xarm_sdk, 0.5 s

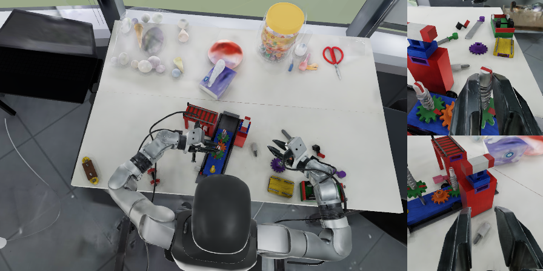R 299 -173 160, 61 69 -38, 75 -66 0, 22. L 279 8 136, 3 -97 -25, -100 -3 -1, 10. Camera -41 37 993, 39 2 -92, 9 -100 2
right.set_servo_cartesian([298.9, -173.4, 159.5, -179.8, -67.8, 48.3])
right.set_gripper_position(215)
left.set_servo_cartesian([279.3, 8.0, 136.2, -178.5, -75.2, -89.6])
left.set_gripper_position(104)

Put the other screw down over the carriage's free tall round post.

right.set_servo_cartesian([298.9, -173.4, 159.6, -179.8, -67.7, 48.3])
right.set_gripper_position(217)
left.set_servo_cartesian([279.6, 7.9, 125.2, -178.1, -75.2, -89.9])
left.set_gripper_position(0)
